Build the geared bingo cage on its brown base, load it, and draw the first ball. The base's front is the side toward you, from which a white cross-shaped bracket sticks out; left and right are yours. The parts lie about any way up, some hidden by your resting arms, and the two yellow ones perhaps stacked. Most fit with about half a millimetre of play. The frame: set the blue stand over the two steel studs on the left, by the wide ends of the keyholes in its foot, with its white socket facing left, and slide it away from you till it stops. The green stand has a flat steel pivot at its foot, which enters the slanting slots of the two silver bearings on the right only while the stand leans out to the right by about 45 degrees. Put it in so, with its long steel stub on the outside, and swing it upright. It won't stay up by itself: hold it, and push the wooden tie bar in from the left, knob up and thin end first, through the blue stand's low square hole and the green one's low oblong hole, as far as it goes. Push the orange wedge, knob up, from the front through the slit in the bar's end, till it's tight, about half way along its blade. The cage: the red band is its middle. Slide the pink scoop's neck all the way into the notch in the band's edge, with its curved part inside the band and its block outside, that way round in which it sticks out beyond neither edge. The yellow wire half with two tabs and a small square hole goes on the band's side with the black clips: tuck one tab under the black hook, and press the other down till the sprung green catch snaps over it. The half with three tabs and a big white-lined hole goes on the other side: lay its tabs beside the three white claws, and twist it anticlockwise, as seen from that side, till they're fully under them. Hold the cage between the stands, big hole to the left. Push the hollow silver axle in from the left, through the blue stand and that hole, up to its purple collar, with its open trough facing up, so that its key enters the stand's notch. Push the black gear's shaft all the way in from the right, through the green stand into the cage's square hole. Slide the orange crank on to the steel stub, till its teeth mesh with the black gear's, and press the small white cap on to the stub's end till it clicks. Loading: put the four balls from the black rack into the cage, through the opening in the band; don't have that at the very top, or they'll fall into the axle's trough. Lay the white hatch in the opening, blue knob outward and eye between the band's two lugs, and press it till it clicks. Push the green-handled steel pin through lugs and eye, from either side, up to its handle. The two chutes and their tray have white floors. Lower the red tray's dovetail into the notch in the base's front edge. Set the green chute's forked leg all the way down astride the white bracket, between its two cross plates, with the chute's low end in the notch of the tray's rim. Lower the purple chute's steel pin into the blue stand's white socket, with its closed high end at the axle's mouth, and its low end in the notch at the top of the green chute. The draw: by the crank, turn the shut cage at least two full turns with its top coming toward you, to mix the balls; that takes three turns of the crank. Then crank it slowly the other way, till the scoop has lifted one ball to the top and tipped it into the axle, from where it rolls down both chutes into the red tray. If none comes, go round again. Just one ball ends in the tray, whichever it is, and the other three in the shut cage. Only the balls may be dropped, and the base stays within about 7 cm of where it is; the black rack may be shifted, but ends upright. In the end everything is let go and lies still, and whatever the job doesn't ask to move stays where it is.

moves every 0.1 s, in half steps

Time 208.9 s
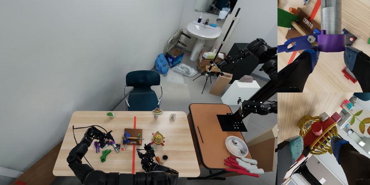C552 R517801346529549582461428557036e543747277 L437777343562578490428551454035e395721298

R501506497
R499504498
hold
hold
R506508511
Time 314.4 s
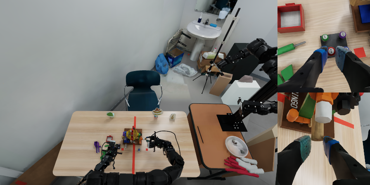C552 R505795357426549546505436577015e550735291 L440802345508570571599504485011e407748267

L589404514507502496490
L600408513509502495490
L599406516509502495490e555530523
L598410514507502496490e569532524
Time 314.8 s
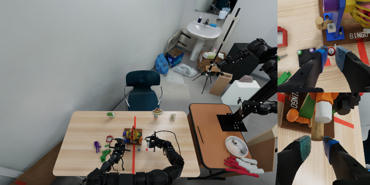C552 R505795357426549546505436577015e550735291 L458786347508568573599505484011e414751271

L596410515508500494490
L593410514509500495490
L567444515507502496490
L538474516504502495490e553512497
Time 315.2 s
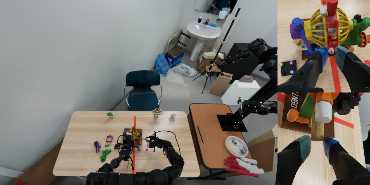C552 R505795357426549546505436577015e550735291 L474771350510564576599503484011e426755279

L512496514e547512477
L511504508
L509504509
L509502509
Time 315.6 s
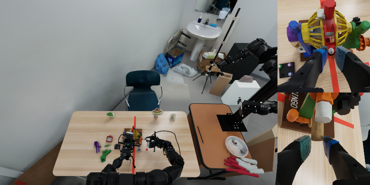C552 R505795357426549546505436577015e550735291 L476772351510565576599502485011e431756277

L507498510e525504491
L506496508e525504487
L505500504
hold
